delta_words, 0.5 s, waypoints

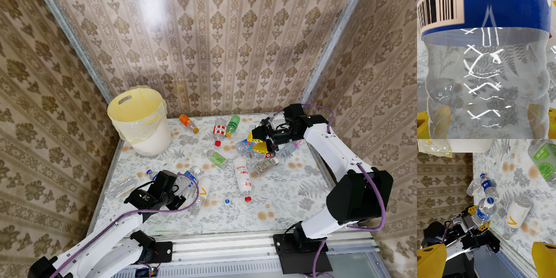R 162 557 413, -89 46 7, 46 88 5, 71. L -165 719 276, 17 86 48, 72 23 -66, 62. Camera 823, -3 78 62, 100 3 0

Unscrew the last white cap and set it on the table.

R left 11 up 12 away 26 tipnear 8 cw 7 tipleft 8 open 1 L right 26 up 41 away 64 tipaway 7 cw 16 tipright 2 close 41
